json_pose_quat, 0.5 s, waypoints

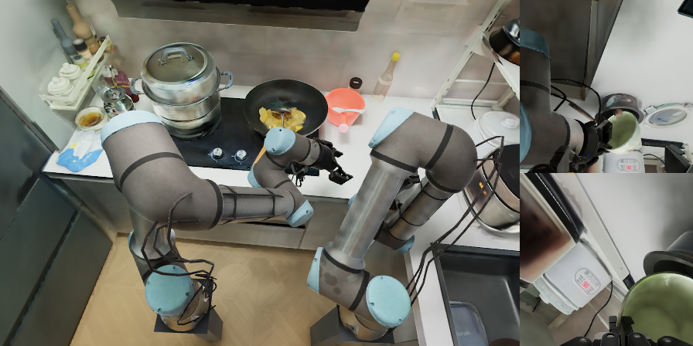R 464 -491 124, 60 -77 -21, 43 54 -72, 5. L 405 -216 221, 19 -76 -62, 97 24 0, 87. Camera -162 49 1031, 55 1 -84, 4 -100 1
{"right": {"position": [0.464, -0.491, 0.124], "rotation": [0.406, 0.028, 0.778, -0.479], "gripper": 0.005}, "left": {"position": [0.405, -0.216, 0.221], "rotation": [0.346, 0.555, 0.707, -0.268], "gripper": 0.087}}

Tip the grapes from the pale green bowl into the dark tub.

{"right": {"position": [0.460, -0.488, 0.125], "rotation": [0.422, 0.035, 0.760, -0.494], "gripper": 0.000}, "left": {"rotation": [0.346, 0.555, 0.708, -0.268]}}
